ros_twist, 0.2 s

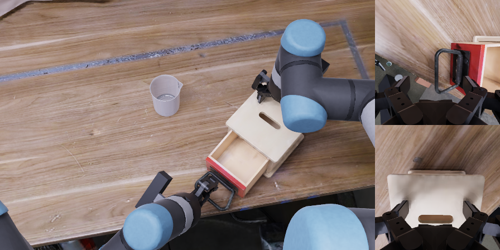R 475 -232 122, 0 0 -100, -79 -61 0, 85. L 310 -20 68, 33 -43 -84, 52 -66 55, 84. Camera 14 71 1117, 42 -8 -90, -19 -98 0

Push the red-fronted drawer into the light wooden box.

right_twist: {linear: {x: 0.000, y: 0.000, z: 0.000}, angular: {x: 0.00, y: 0.00, z: 0.00}}
right_gripper: {position: 0.085}
left_twist: {linear: {x: 0.016, y: -0.015, z: -0.038}, angular: {x: 0.00, y: 0.00, z: 0.00}}
left_gripper: {position: 0.043}
